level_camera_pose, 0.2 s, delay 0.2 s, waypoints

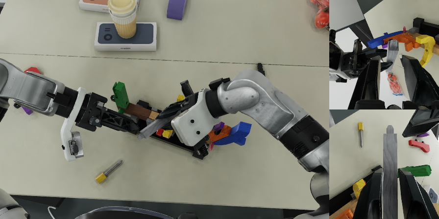R -3 493 198, -79 61 -6, -49 -57 66, 15. L -63 477 178, 84 52 -16, -43 82 38, 24. Camera 683, 0 91 41, 100 0 0
R499623299421561494451443566015 L484619294584552484457582538024

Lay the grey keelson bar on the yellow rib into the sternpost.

R499623299421560493451443566002 L483619295583553485456581539024
